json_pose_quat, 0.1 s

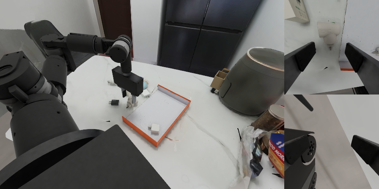R 259 -404 -429, 23 3 -97, 6 -100 -2, 86. L 389 480 78, 0 0 -100, 18 -98 0, 61. Base. Head 50 46. Camera 123 60 607, 45 53 -72, 76 -65 0
{"right": {"position": [0.259, -0.404, -0.429], "rotation": [0.012, -0.993, -0.029, -0.117], "gripper": 0.086}, "left": {"position": [0.389, 0.480, 0.078], "rotation": [0.001, 0.996, 0.091, -0.002], "gripper": 0.061}, "base": [0.000, 0.000, 0.000], "head": [0.872, 0.802]}

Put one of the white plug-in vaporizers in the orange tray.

{"left": {"position": [0.388, 0.480, 0.078], "rotation": [0.001, 0.995, 0.096, -0.002]}, "base": [0.000, 0.000, 0.001]}
